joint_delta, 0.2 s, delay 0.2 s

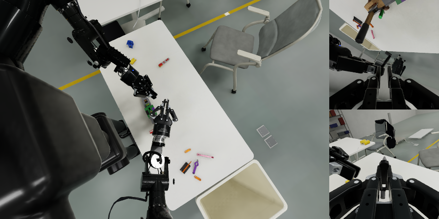R joints 38 -25 0 81 67 34 4, 367 12 255, 58 81 -12, 77 -59 -25, 11. L joints -86 39 38 -112 73 27 5, 331 68 260, 43 -72 -54, 61 67 -41, 16. Camera 280 -142 846, 11 21 -97, 89 -46 0

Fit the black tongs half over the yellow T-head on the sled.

R481475477557253539667489 L474602441484325349370499
